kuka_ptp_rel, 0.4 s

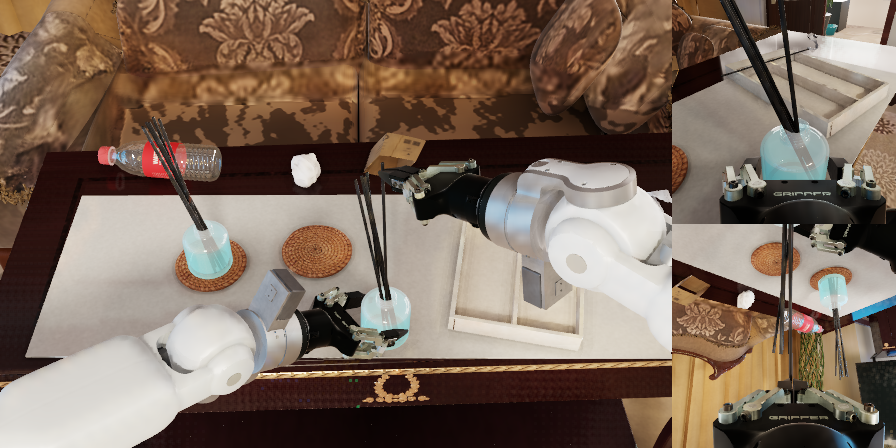R joints 50 40 -76 98 -69 23 -5, 661 -43 286, 70 60 -38, -64 77 5, 2. L joints -16 -52 64 -88 -79 17 3, 643 -52 36, 51 -71 -49, -81 -59 0, 68. Camera 8 -3 886, 69 2 -72, 1 -100 -2

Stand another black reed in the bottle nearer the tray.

R: PTP_REL {A1 -0.90, A2 -0.36, A3 -0.49, A4 0.70, A5 -0.77, A6 -1.22, A7 -0.12}
R: GRIP(0.0)
L: GRIP(57.9)
